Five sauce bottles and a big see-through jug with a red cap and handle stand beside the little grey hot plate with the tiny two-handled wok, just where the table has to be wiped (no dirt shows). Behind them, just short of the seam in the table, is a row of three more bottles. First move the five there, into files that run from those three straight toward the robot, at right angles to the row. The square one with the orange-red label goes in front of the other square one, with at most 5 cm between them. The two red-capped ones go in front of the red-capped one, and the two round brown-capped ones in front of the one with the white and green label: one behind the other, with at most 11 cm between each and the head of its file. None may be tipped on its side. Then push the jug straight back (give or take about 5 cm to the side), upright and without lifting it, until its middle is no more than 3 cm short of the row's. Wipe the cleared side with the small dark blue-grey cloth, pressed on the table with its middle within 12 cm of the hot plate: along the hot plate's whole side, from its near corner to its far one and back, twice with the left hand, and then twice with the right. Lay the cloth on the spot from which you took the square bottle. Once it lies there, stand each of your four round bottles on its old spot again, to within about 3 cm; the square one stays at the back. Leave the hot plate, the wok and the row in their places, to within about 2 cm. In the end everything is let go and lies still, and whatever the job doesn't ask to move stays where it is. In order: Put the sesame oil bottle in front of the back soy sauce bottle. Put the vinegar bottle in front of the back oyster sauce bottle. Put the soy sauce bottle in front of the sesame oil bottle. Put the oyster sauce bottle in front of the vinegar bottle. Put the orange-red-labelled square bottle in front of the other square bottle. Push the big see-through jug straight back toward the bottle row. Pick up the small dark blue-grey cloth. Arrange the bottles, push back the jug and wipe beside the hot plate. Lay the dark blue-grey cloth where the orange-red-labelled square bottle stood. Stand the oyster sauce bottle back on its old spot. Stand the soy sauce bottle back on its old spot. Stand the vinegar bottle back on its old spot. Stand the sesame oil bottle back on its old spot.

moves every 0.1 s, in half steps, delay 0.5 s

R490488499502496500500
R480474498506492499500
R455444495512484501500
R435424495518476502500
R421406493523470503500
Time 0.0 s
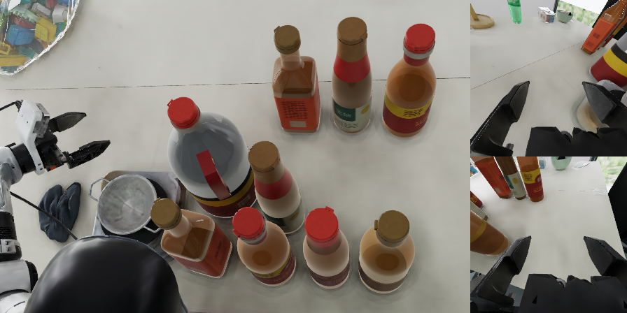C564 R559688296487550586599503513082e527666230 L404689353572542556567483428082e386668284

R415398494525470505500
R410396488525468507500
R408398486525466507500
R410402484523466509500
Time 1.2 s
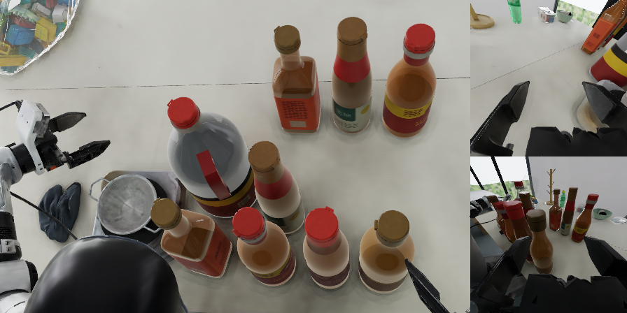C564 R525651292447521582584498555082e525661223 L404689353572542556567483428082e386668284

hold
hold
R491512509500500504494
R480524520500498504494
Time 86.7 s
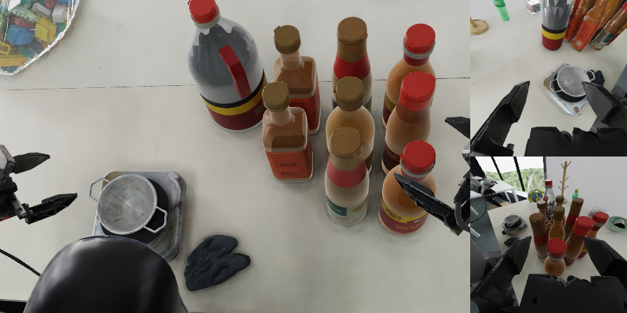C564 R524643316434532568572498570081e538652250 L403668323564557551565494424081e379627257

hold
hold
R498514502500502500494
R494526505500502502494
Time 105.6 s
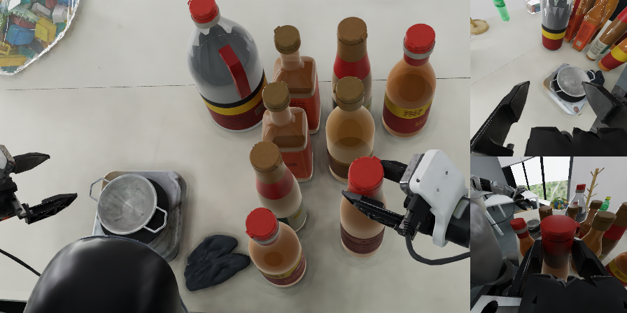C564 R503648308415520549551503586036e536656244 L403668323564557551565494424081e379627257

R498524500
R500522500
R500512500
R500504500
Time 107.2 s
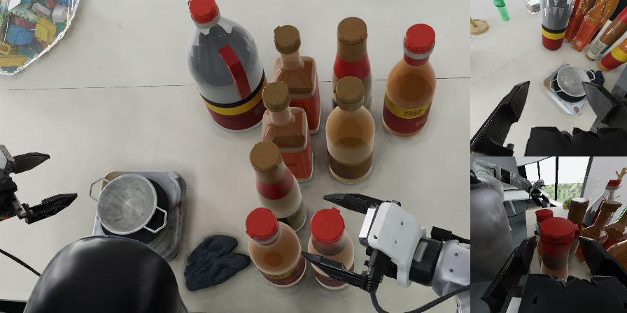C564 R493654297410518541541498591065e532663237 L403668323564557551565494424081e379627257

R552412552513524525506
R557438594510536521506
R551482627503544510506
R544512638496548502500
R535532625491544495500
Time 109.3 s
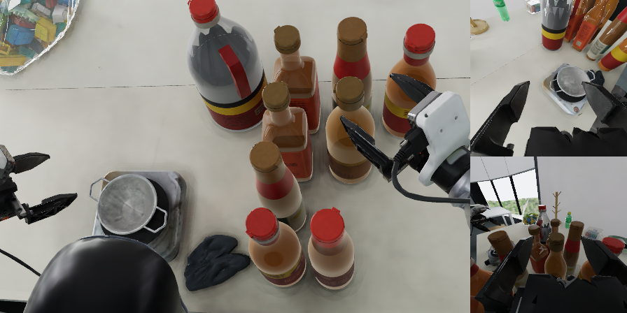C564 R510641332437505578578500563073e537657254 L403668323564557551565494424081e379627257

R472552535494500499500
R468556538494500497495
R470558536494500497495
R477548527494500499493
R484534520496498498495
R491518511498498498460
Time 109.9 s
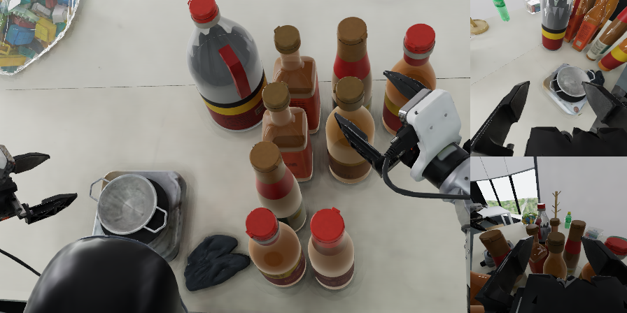C564 R509643334437504578578499563073e536658256 L403668323564557551565494424081e379627257

R494510505498500500460
R496504500500500500460
R496502498500498502468
R496502498500498502469
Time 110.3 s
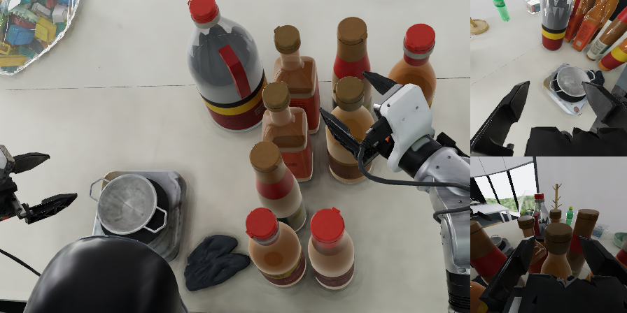C564 R503652340437508578578500563066e534662260 L403668323564557551565494424081e379627257

R496502498500498502469
hold
hold
R498484498
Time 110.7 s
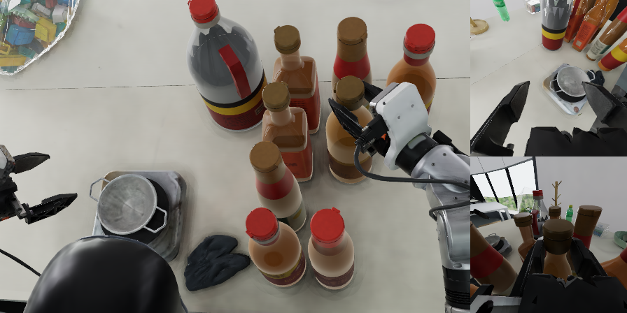C564 R503654341438509578578499562032e534663261 L403668323564557551565494424081e379627257

R498466498
R504450485
R511434473504496502490
R522440445508492501490
R529456424508488503490
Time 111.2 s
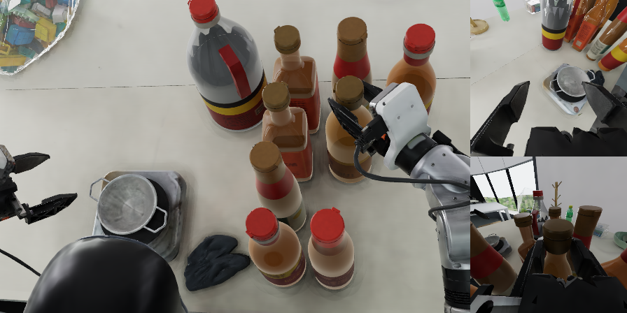C564 R503654341438508578578499563032e534663261 L403668323564557551565494424081e379627257

R533472406506486503490
R533456400514488502490
R530452392518490500490
R525456388518492498490
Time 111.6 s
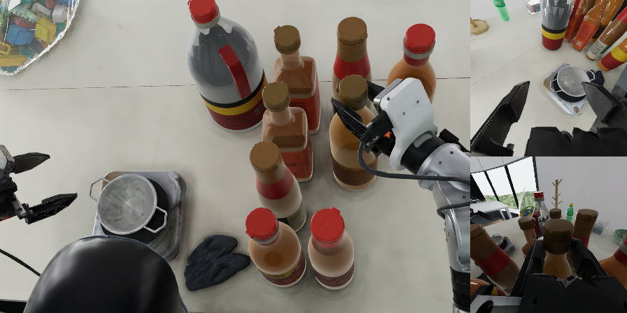C564 R505650338437512577578501563032e535659259 L403668323564557551565494424081e379627257

R516470391512494499490
R506478399511498495490
R497496426509500495490
R492512451507500495490
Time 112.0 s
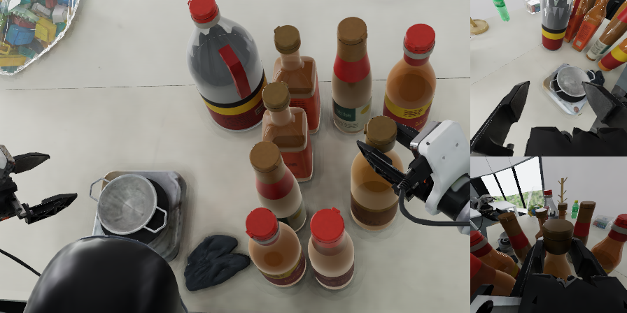C564 R511650322433513573574505567032e536659246 L403668323564557551565494424081e379627257

R493522477506500497490
R497526488
R498526496
R498526498
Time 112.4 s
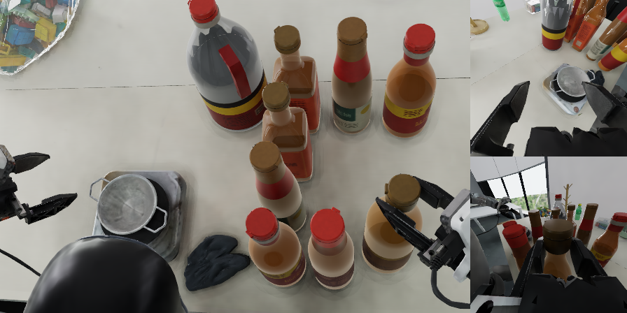C564 R514647304431509572572503569032e531662233 L403668323564557551565494424081e379627257

R498516500
R498506500
R498500500500498500535
R500500500500498500535
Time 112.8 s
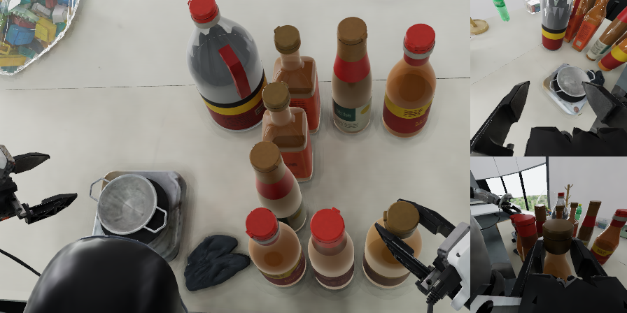C564 R514651299432508573573500568032e527666229 L403668323564557551565494424081e379627257

R500502500498500500529
R500502500498500500510
hold
hold
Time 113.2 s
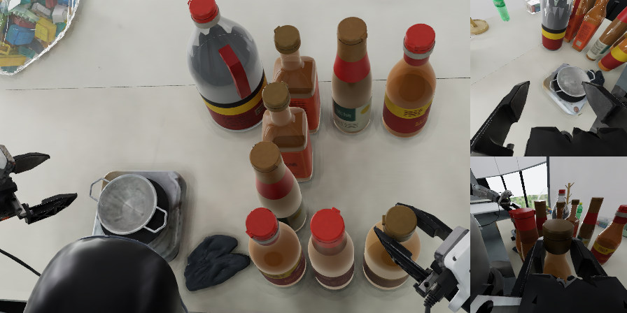C564 R513654299432508572573499569034e526667228 L403668323564557551565494424081e379627257

hold
R507496489498502502500
R514486482500504502500
R529464469502510504500
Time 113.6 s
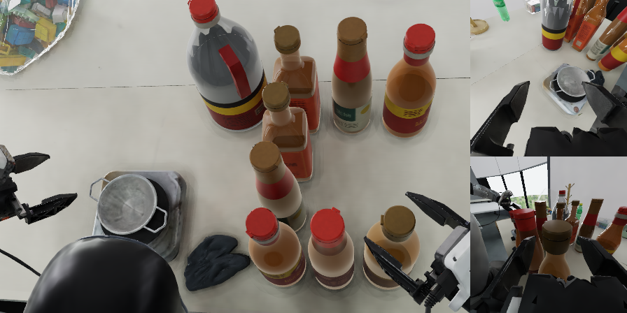C564 R513653299431507572572498569065e526667229 L403668323564557551565494424081e379627257

R538446461505514506500
R531432468505516506500
R520424482505516506500
R509440493502512504500
R507458495502510504500
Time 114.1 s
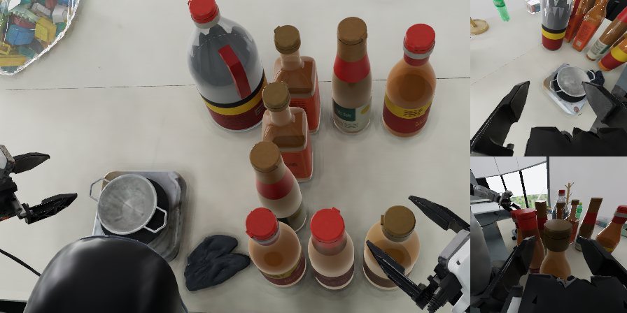C564 R515652297432508573573499568066e526666227 L403668323564557551565494424081e379627257

R506478497500506502500
R506490497
R504496500
R504498500
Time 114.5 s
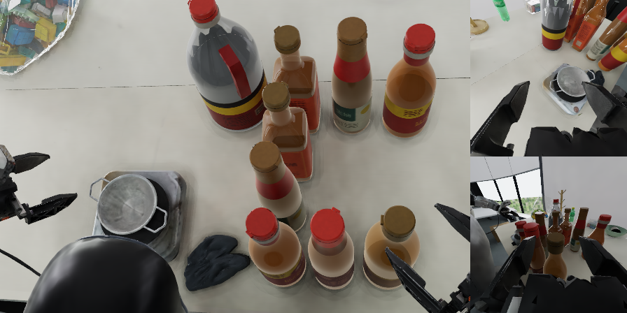C564 R519642293438505578578500562066e526662224 L403668323564557551565494424081e379627257

R504498500
R504498500
R504498500
hold
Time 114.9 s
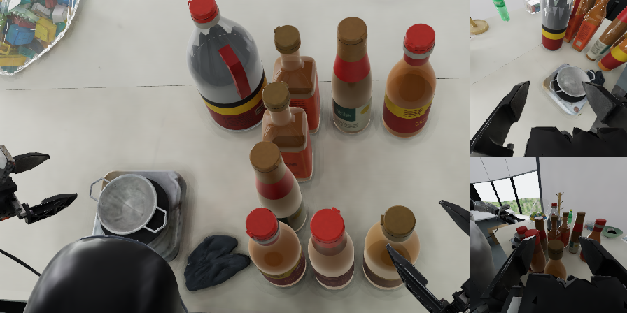C564 R519638292440505580580501560066e527659224 L403668323564557551565494424081e379627257

hold
hold
hold
hold
hold
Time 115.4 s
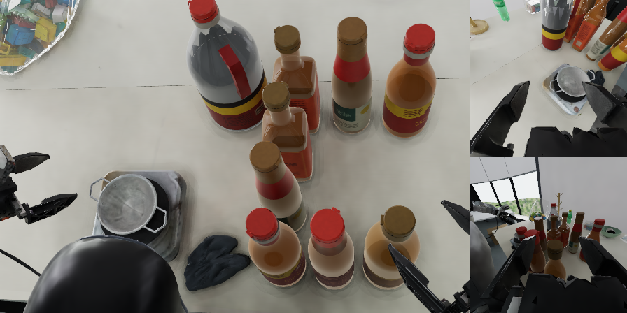C564 R519638292441505580580501559066e527659224 L403668323564557551565494424081e379627257

hold
hold
hold
hold
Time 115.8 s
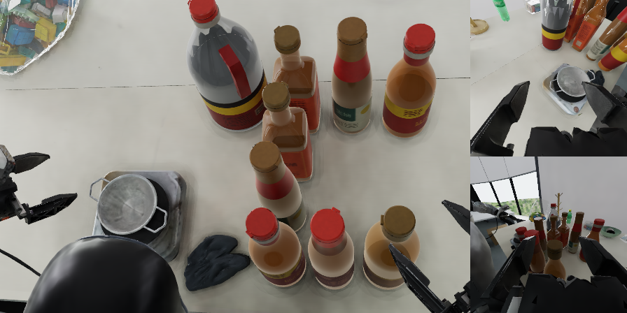C564 R520638292441505580580501559066e527659224 L403668323564557551565494424081e379627257

hold
hold
hold
hold
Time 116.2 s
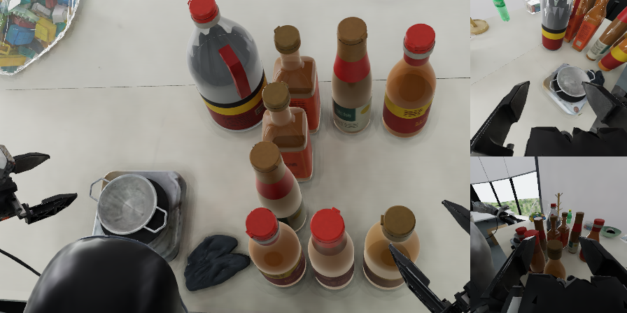C564 R520638292441505580580501559066e527659224 L403668323564557551565494424081e379627257

done
